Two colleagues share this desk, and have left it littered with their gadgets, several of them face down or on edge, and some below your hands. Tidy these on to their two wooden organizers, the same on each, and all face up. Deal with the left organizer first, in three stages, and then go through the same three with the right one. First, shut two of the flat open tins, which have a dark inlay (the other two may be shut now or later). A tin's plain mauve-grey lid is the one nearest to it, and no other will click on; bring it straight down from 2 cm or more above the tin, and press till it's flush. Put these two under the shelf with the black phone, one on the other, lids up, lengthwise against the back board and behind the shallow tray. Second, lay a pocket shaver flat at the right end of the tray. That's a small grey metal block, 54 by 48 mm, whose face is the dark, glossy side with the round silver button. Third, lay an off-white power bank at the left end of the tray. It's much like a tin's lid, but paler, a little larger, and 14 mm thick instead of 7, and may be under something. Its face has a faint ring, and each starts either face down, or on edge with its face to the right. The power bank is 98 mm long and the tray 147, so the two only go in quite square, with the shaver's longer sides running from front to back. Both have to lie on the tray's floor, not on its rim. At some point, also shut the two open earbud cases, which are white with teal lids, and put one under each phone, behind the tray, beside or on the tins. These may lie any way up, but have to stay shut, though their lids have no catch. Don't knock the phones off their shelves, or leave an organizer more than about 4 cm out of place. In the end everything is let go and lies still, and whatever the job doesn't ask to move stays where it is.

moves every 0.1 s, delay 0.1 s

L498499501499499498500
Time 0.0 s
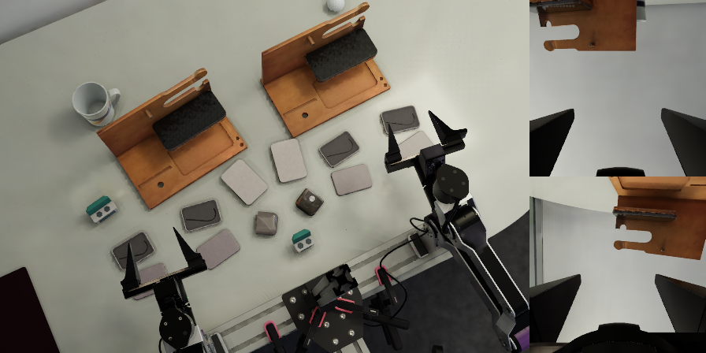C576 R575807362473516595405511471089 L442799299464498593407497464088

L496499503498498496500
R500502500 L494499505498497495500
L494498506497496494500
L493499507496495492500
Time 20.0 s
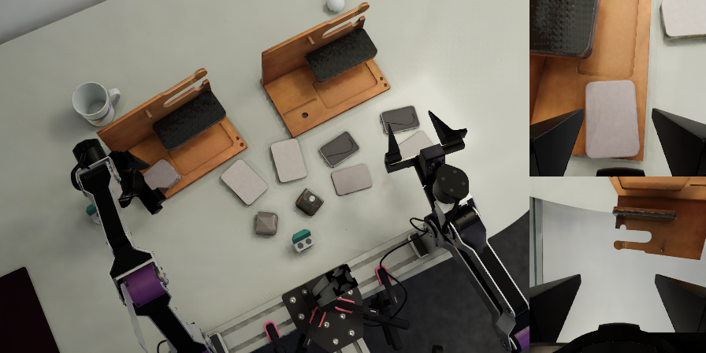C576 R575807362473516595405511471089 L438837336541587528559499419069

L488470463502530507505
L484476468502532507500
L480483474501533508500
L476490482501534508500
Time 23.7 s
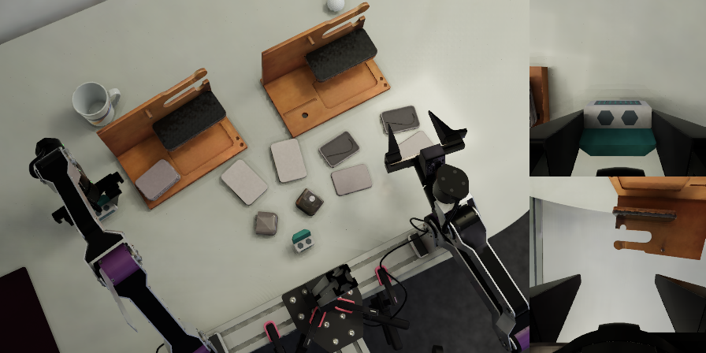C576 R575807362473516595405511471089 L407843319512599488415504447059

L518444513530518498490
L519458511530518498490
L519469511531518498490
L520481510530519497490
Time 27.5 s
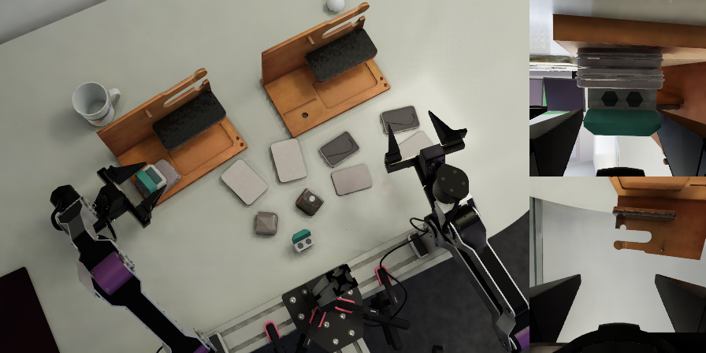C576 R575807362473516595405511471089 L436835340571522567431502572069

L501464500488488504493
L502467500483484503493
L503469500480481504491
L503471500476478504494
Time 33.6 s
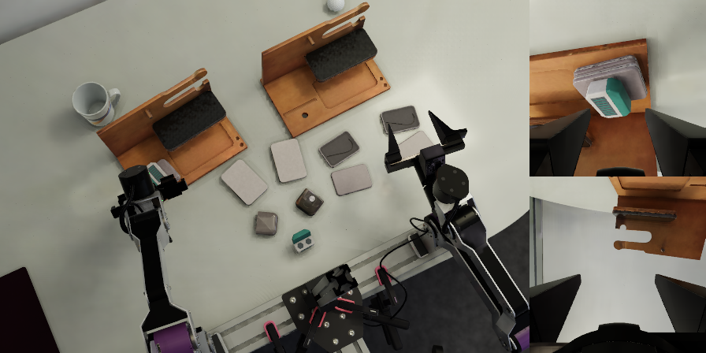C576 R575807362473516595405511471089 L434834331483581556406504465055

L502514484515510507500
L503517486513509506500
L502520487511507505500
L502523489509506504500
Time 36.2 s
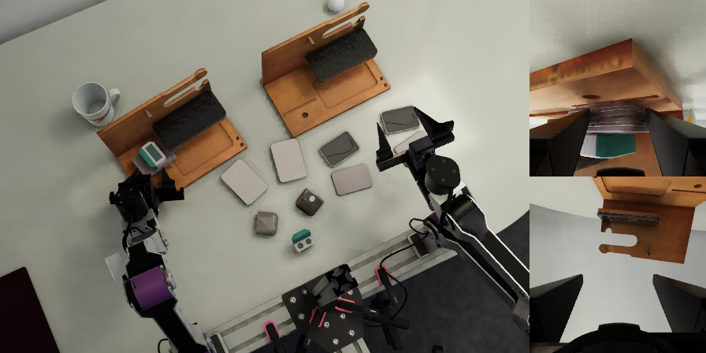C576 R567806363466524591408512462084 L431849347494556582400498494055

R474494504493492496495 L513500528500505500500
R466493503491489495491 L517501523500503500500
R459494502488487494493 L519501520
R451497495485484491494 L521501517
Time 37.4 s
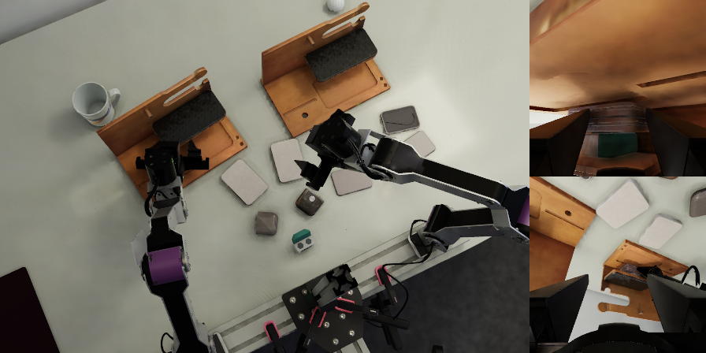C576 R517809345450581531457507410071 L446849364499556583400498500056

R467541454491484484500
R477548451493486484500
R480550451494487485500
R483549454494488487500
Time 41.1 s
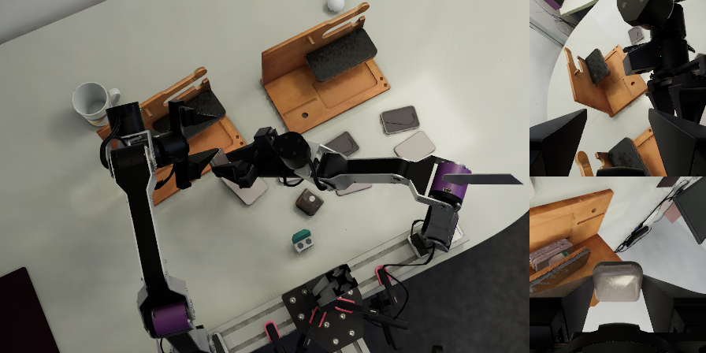C576 R473811340404528509473430434054 L476781345568560543502556417062

R520444525493505530490
R520455519495503524490
R517464515497502519490
R510481508499501510490
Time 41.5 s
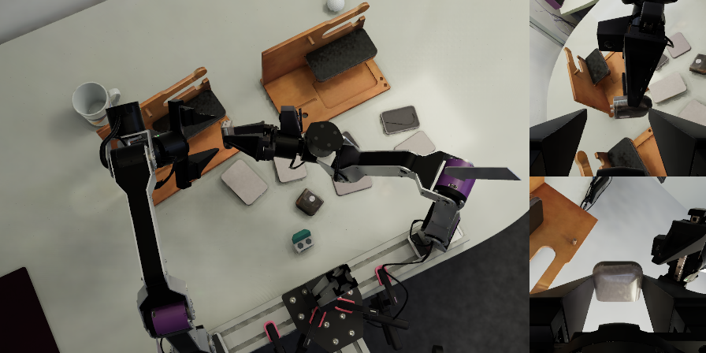C576 R479791348401492513499418443054 L475781345568560543502556417062

R505493504500500503490
R502499501
R502499502
R501499502
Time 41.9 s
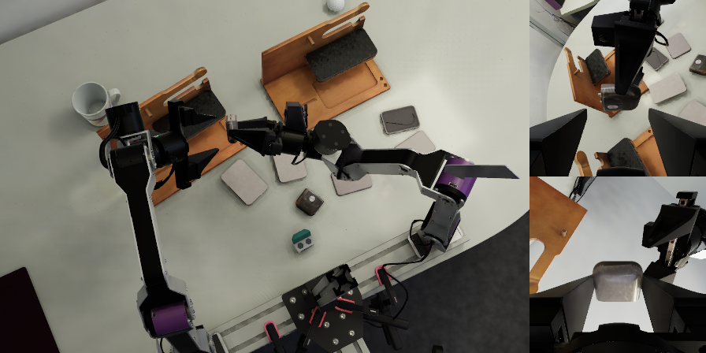C576 R480788349402487513503417444054 L475781345568560543503556417062

R501498501
R501498501
hold
hold
hold
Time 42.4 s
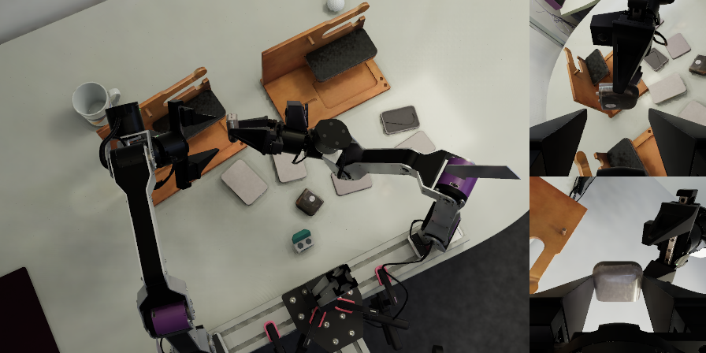C576 R480788350402487513503417444054 L475781344568560542503556417062

hold
L507505505
L513511509
L516514510
L516515509
L514514508
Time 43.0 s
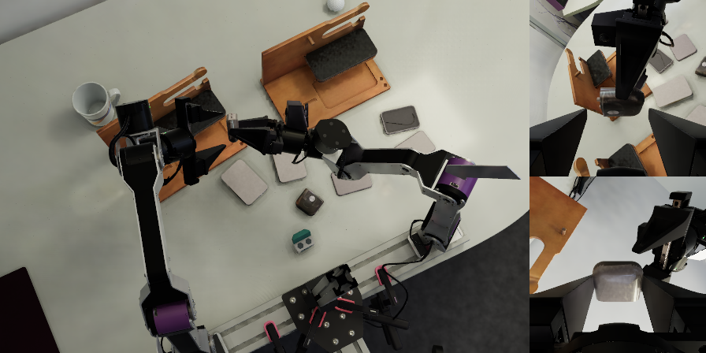C576 R480788350402487513503417444054 L479783348569558543504557418062

L512513507
L508508504
L504504501
L501502501500500501460
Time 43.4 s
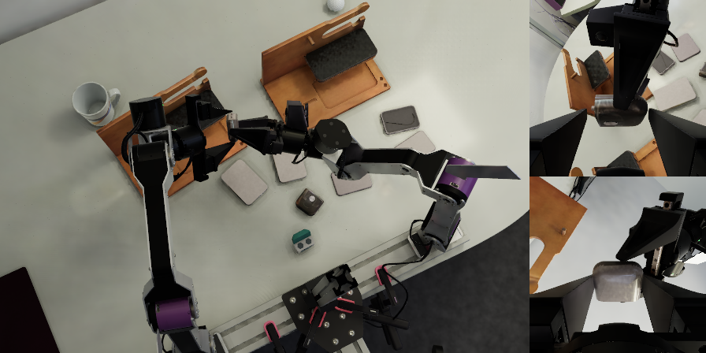C576 R480788350402487513503417444054 L483787350569559543504556417062

L501501501500500501460
L501500501500500501460
L500500501501500501460
L500501501500500501460
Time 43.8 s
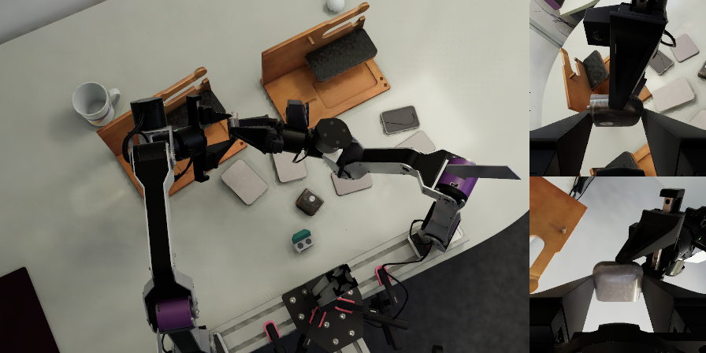C576 R481788350402487514503417444054 L483787350569559542504555417048

L500501501500500501460
R500501500500500500517
R500501500500500500517
R500501500500500500514
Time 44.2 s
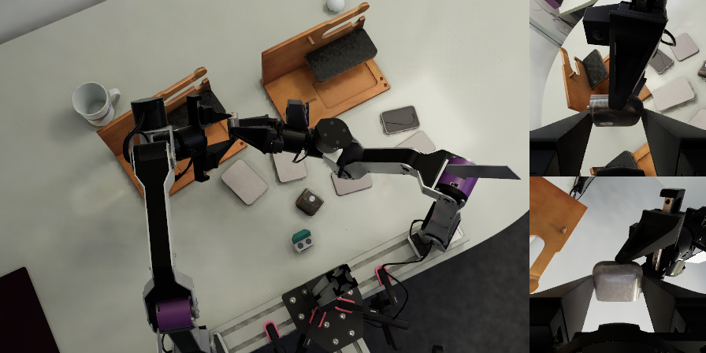C576 R481788350402487514503417444061 L483788350568560542503555417048

R501501500 L501498500
R513502498 L501498500
R526505495 L500498500
R535509495501503497500 L504492487502501506490
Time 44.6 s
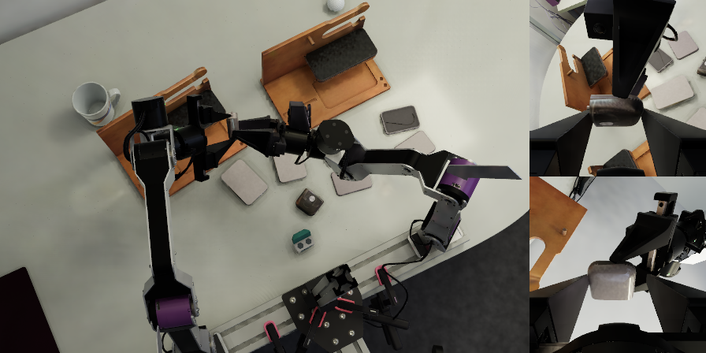C576 R483789349402487513504417444069 L483789350568560542503555416048

R538513497501505494500 L507487475503503512490
R530520497502508487500 L512479460504506520490
R521527499503511480500 L512477453505506525490
R516530498503512477505 L509483459506508529490
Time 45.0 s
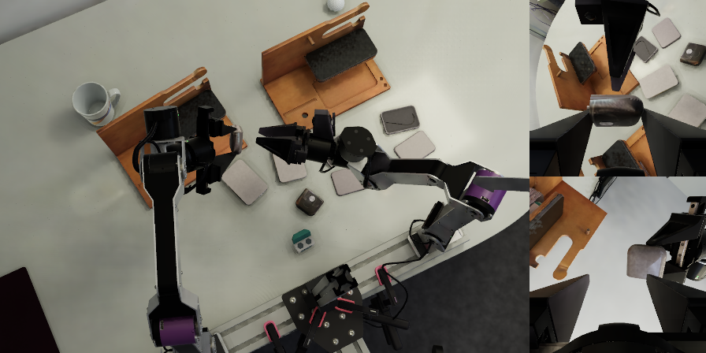C576 R495796348402500521487419443069 L485785340555572541488556418048

R514530495504512475505 L503489468507509532490
R515535495504513472505 L496503482506509534490
R515537494504514471500 L492512490506509535490
R514537494504514470505 L488523498505509535490
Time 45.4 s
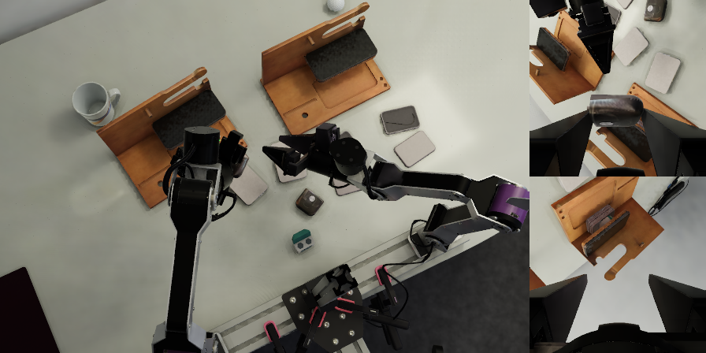C576 R503812348416535541447434448075 L484783330521587544453549426048

R513538493504514469500 L486532502504509535490
R512538494504514468505 L483545510503508531490
R512543494503514467500 L482554514502507527490
R511544495503513469500 L480563518501504521490
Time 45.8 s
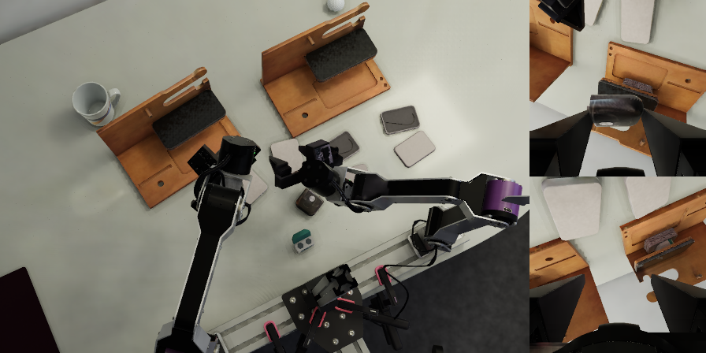C576 R510826347449562560414466462080 L477795334486584552427527437048

R511546495503512471500 L482568520499503516490
R506542496502507480500 L480570521498502514490
R502537497501503488500 L478569522498502514490
R502522499501501494500 L478567521498502513490
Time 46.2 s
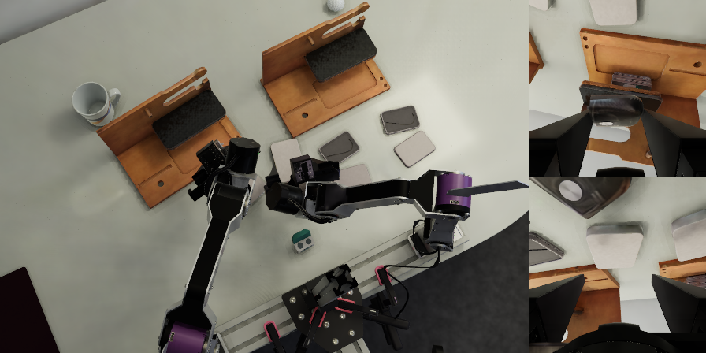C576 R514842346480572567403496474081 L471817344471577557419513442048

R500508500 L479566521499501513490
L489555523499501510490
R498499501 L499546524497500507490
R498498501 L509530526498500504490
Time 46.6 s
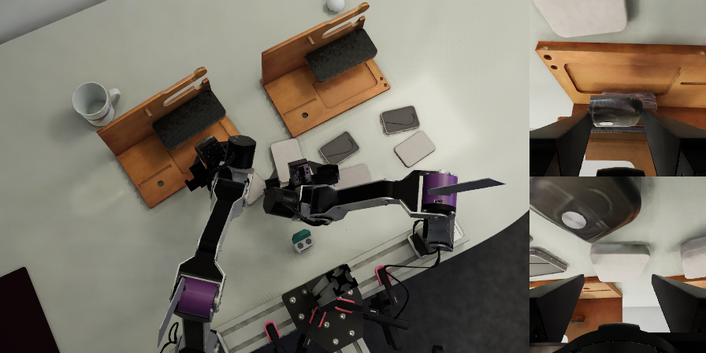C576 R515846346483573567403500475081 L465839354461572558417500444048

R499498501 L516515529
R499499500 L513506518
L504502507
hold
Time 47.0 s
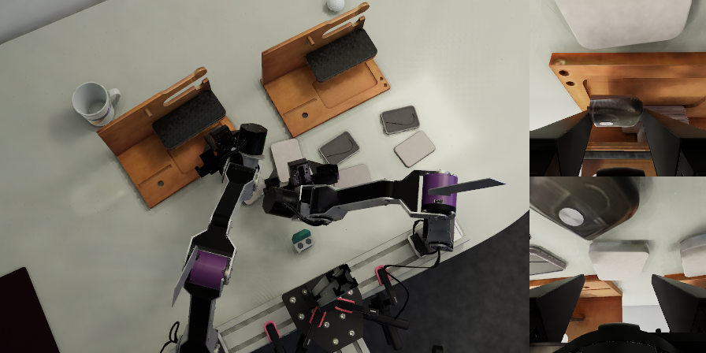C576 R514846346483572567403500475081 L470845362460571558417498445048

L498500500
hold
L498500500
hold
hold
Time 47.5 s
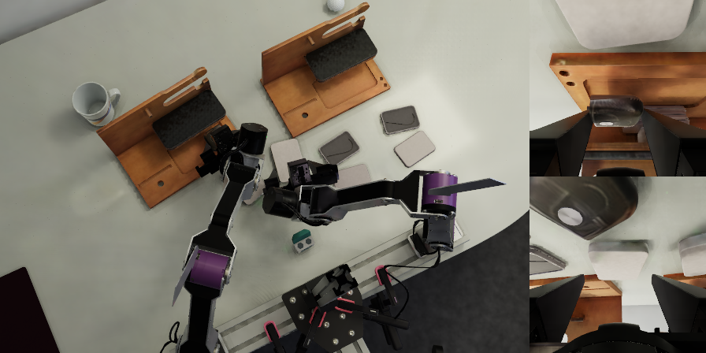C576 R514846346483572567403500475081 L469845362460571558417498444048

hold
R500509500 L499506506
R500518500 L498512511
R503523500 L499514510
R506524499 L500515504
R505516499500501498496 L501509501499500500514
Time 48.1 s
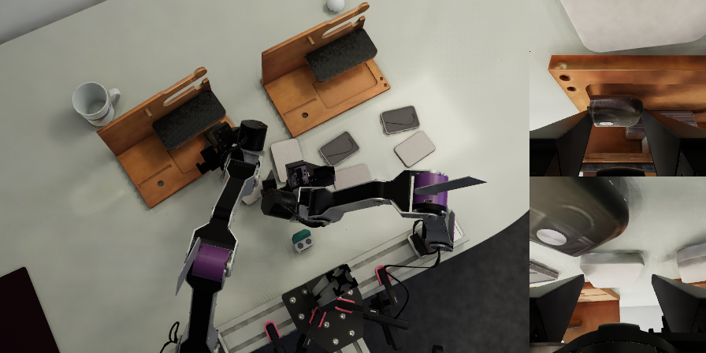C576 R513850346481571567403498475081 L469849365459571558417498444048

R504509499 L501504501499501500510
R503504500500500499460 L501502501500501500508
R502502500499500500460 L500502500
R502502500499500500460 L504490494
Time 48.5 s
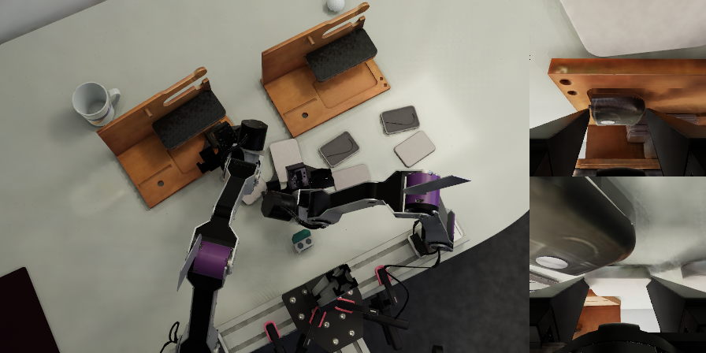C576 R513853346482571568403499475066 L469849366459570558417499444056

R503502500499500500460 L507478488
R502489500499500500460 L508469489502500493508
R501475499 L509467492505499486508
R492472499495501508490 L506473494508499476521
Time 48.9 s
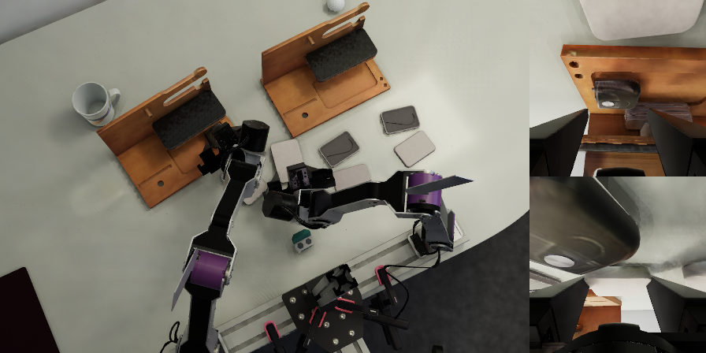C576 R515852345483572567403501475066 L472842363463572559418504443061

R481473499491503517490 L502478496509499469518
R473480500485505526490 L497476494510498467512
R469484500482505531490 L498472492511499466500
R468481500481505533490 L501466488511501466500
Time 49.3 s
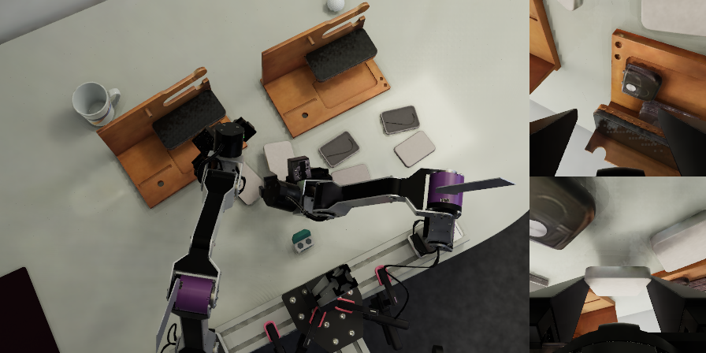C576 R507845343467577554406474479066 L475832362495573568429545446082

R470478499480503532490 L501463484511502466500
R470469500480501533490 L502457478511505467500
R472462501481500533490 L502455473511507468500
R476453500481497534490 L503453466510509469500
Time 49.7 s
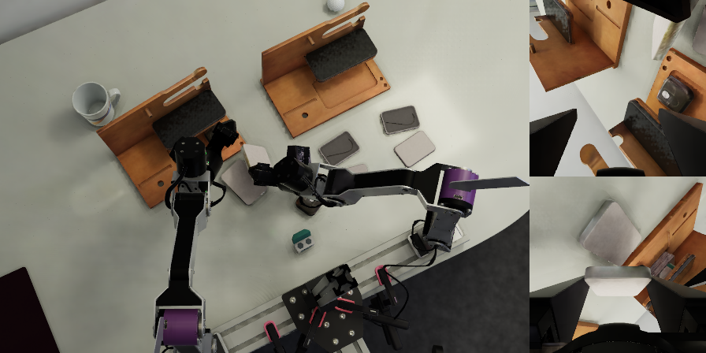C576 R494837340435569532427432496066 L478816356533556576459581458082

R479447498482494534490 L504454460509511471500
R487439497484491533490 L504458454508513475500
R494434495485488533490 L504461450508515478500
R505431492488485532490 L503471457506512484500
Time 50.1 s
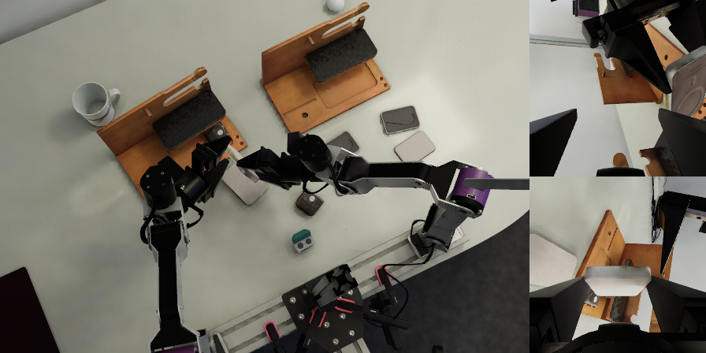C576 R487818336408538506463408513066 L481798340564527572490596473082

R513432489491482530490 L502480466505509489500
R516445490495485523490 L502490481503505494500
R516458493498489517490 L500499492
R509476497500494509490 L500501497
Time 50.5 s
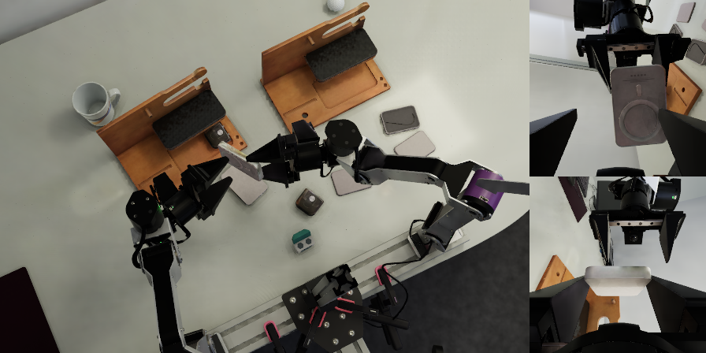C576 R490796331402503480493402521066 L481790329574514566501598479082

R504490501501499504490 L500501498
R501495502
R501496501 L501501498
R500496501
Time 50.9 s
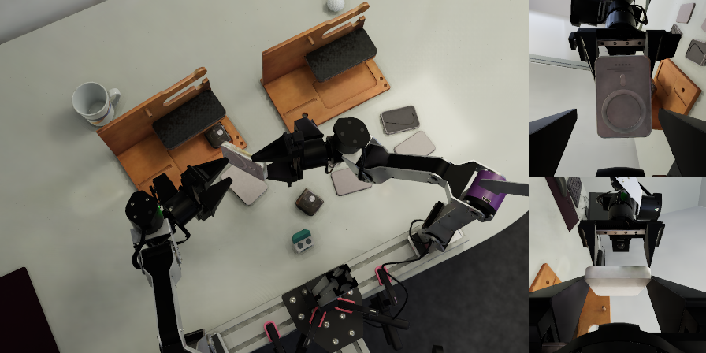C576 R492792330403499477496402521066 L481790329574514566501598479082

R500496501
R500496501
R501497501
R500498501
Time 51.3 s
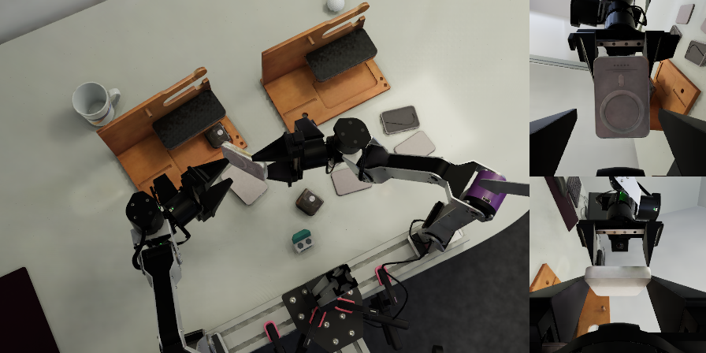C576 R492792330403498477497402521066 L482791329574513566501598479082

hold
hold
hold
L506501505
L513501509
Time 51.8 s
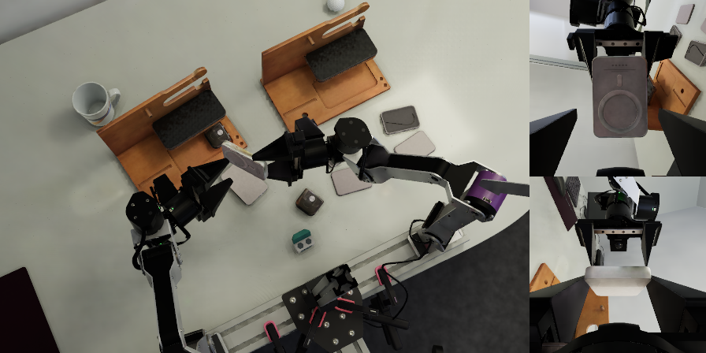C576 R492792330403498477497402521066 L482790329574513566501598479082

L516502512500500501500
L515503512
L513502512
L511502511
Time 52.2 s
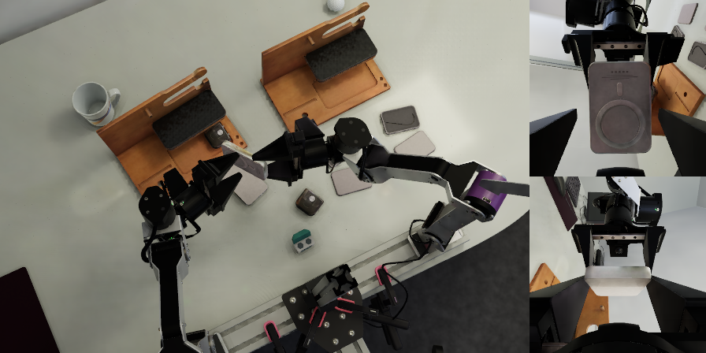C576 R492792330403498477497402521066 L487791332574514566501598479082

L507501507500500501496
L503500504
L500499503500499501460
L500500503500499500460
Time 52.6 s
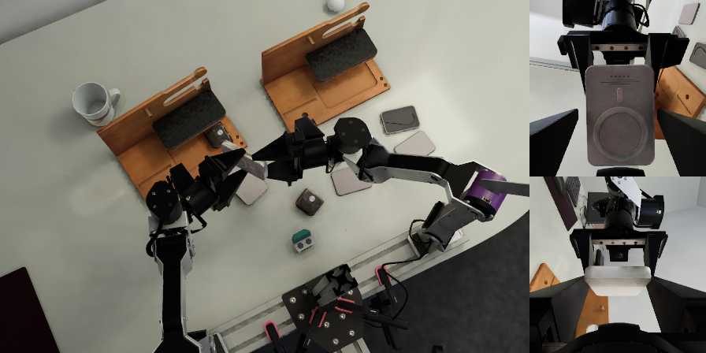C576 R492792330403498477498402521066 L489792334574514566500598479073

L500499502501500500460
L501499502501500501460
L500499502501500501460
L500498501501500500460
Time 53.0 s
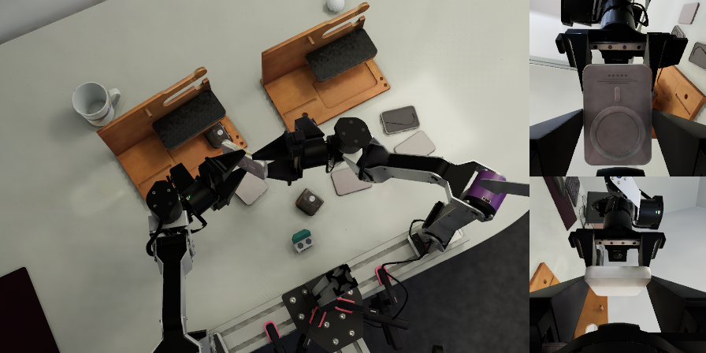C576 R492792331403497477498402520066 L489792335574514566501598478066

L500499501
hold
hold
hold
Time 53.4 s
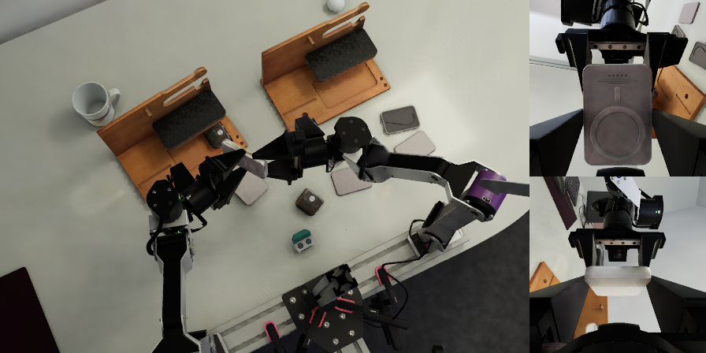C576 R492792331403498477498402520066 L489792335574514566501598478066

R501500500500500499519
R501500500500500499519
R501499500500500500515
hold
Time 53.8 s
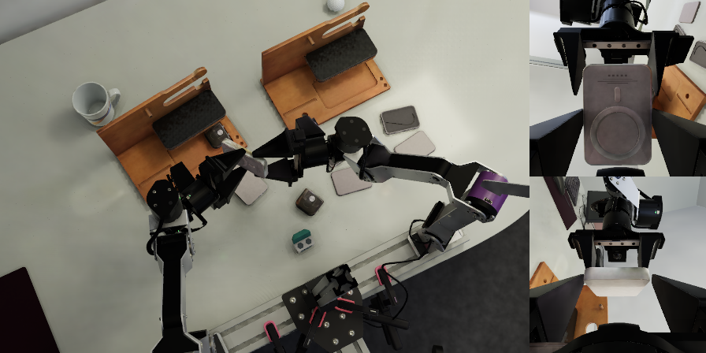C576 R492791331403498478498402520082 L489792335574514566501598479066

R513502503
R525502505
R536502513503504499500 L493508500493496501490
R541502518507507498500 L487515500487492501490
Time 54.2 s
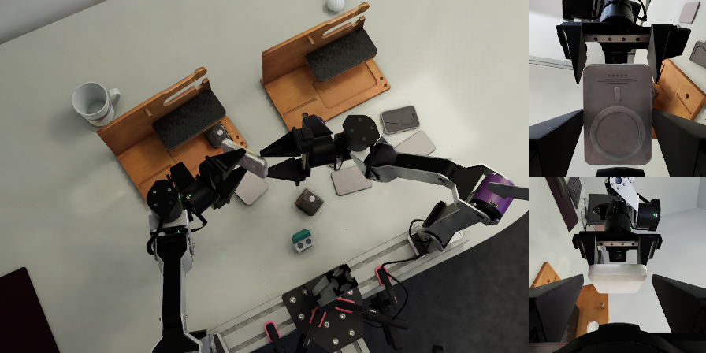C576 R498792332403498477497402520083 L489793335574515566500597477066

R535504526515513496494 L478522500480488501490
R527505531522518495494 L470527500475485502490
R526508532525519492494 L465532500470482502490
R528510531526519489500 L464533500469481502490
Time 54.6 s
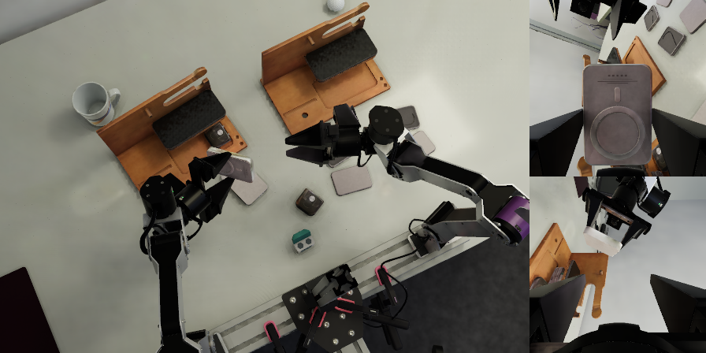C576 R509794342400508495492400497078 L480804335561539569505585447066

R532512529526518485500 L463534501468480502490
R535514526526516483500 L462536501467480501490
R539515522525514481500 L462537501467480501490
R541518518524513478500 L462537501467480501490
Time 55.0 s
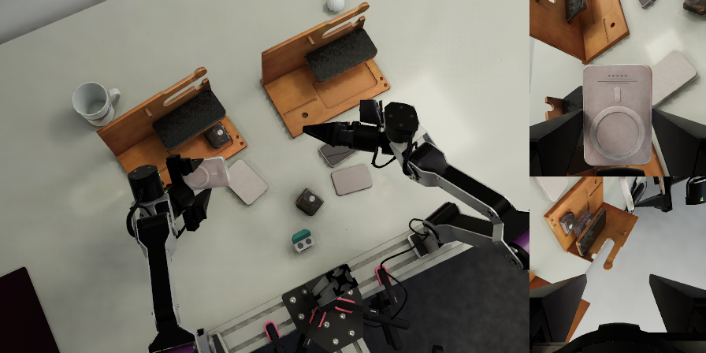C576 R522800354406526524467413465076 L465818334540571558521554419066

R543519513522510476500 L463538501466481501490
R545520510520508474500 L463539501466481501490
R547520507519506472500 L466538505470482501490
R548521503517505471500 L469538508474484501490
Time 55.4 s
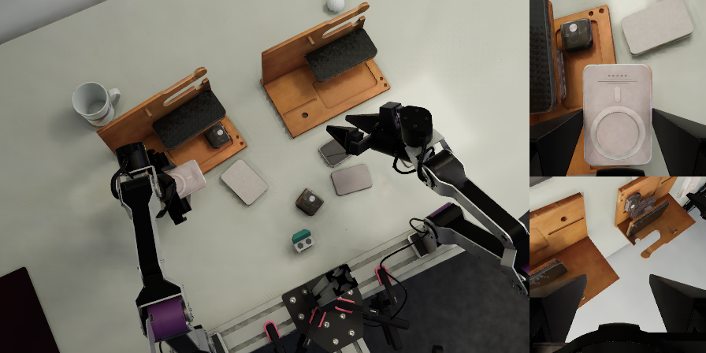C576 R538808359424546546435445447076 L451833334526592529544515411066

R548521498514503471500 L479532517484491501490
R547521495512501470500 L488527523493496500490
R538516495509501476500 L495514515
R530512495507500482500 L498506505
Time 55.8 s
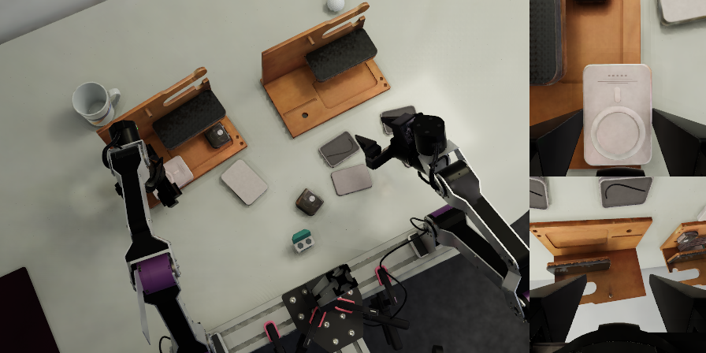C576 R556816359448562558420487442076 L443844340523596513554499416066

R516507497504500490500
R507504499501501497500
R502503499
R501503499
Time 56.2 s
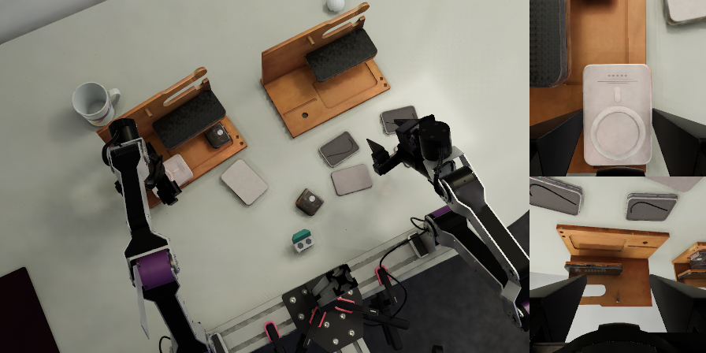C576 R562817358455565562419500442076 L443845340523596513554499416066

R501503499
R501502499
R501502499
hold
